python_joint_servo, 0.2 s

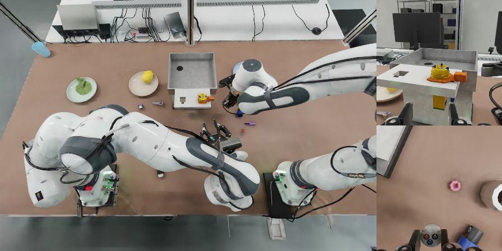R joints 16 7 22 -140 -9 149 18, 384 -226 101, 2 -1 -100, 47 -88 2, 25. L joints -64 47 -45 -91 92 60 -136, 205 -72 270, 95 27 -17, 28 -96 0, 42. Camera -54 20 937, 35 1 -94, -1 -100 -1
right.servo_j([0.274, 0.128, 0.376, -2.451, -0.161, 2.601, 0.316])
right.gripper.move(0.025)
left.servo_j([-1.118, 0.829, -0.791, -1.586, 1.608, 1.049, -2.381])
left.gripper.move(0.042)

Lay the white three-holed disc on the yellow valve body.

right.servo_j([0.260, -0.091, 0.403, -2.464, -0.007, 2.408, 0.098])
right.gripper.move(0.000)
